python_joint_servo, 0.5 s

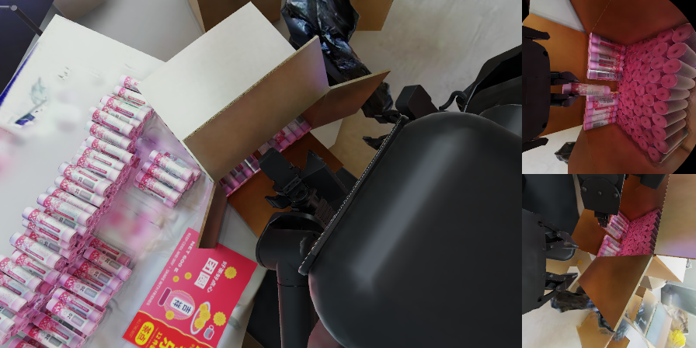R joints 78 -94 31 -135 -42 -38 -61, 98 -298 152, 64 3 -77, 6 -100 1, 49. L joints 13 8 -54 -110 45 41 54, 226 -125 56, 51 -29 -81, -28 -95 17, 23. Camera 171 50 946, 10 -16 -98, -84 -55 0
right.servo_j([1.365, -1.639, 0.534, -2.363, -0.734, -0.659, -1.063])
right.gripper.move(0.049)
left.servo_j([0.221, 0.140, -0.944, -1.913, 0.786, 0.718, 0.951])
left.gripper.move(0.023)

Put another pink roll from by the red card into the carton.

right.gripper.move(0.050)
left.servo_j([0.142, 0.123, -0.970, -1.769, 0.806, 0.632, 0.900])
left.gripper.move(0.012)
